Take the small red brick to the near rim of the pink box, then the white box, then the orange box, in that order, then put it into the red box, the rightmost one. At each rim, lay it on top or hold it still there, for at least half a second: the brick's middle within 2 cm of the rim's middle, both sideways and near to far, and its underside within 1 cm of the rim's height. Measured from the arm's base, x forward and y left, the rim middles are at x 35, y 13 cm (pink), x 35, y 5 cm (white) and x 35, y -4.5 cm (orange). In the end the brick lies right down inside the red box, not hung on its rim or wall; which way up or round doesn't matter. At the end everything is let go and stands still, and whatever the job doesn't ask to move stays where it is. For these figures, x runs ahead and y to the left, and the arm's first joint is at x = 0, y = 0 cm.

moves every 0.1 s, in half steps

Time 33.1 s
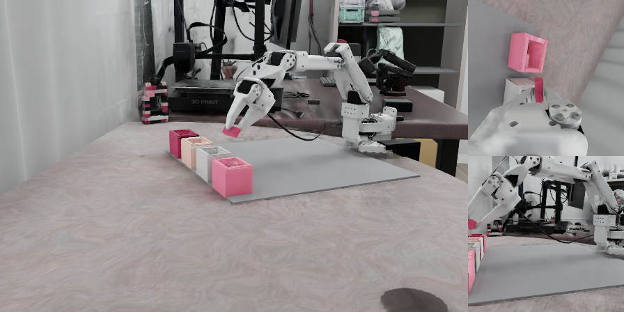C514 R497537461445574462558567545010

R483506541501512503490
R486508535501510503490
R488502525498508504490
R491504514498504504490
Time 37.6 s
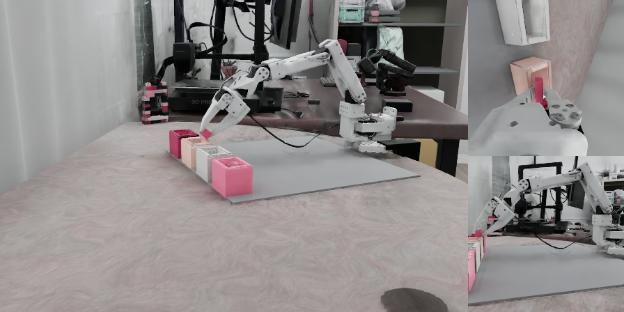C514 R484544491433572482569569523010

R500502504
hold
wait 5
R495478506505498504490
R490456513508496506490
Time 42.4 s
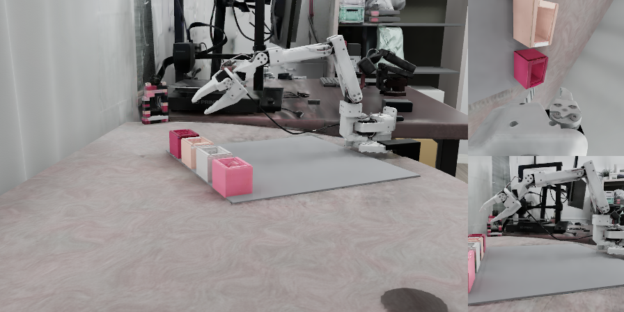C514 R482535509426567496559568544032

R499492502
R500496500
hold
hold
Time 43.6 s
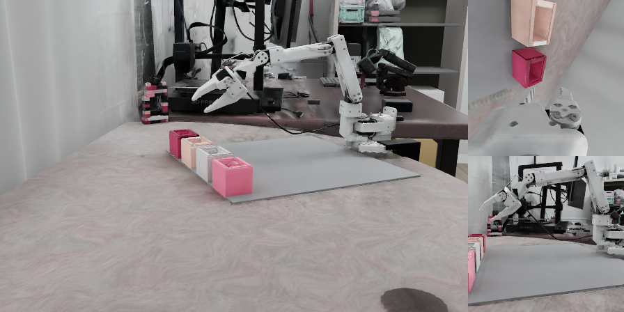C514 R482535509425566496558569544032

hold
hold
hold
hold
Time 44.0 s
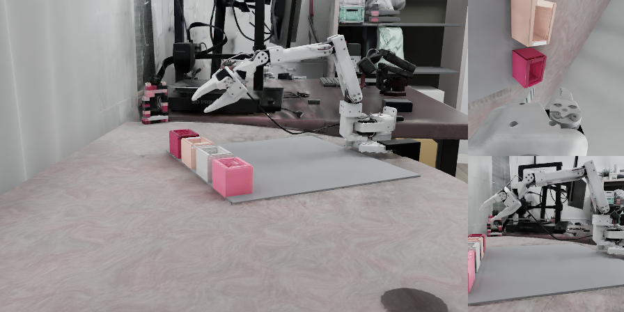C514 R482535509425566496558569544032

done
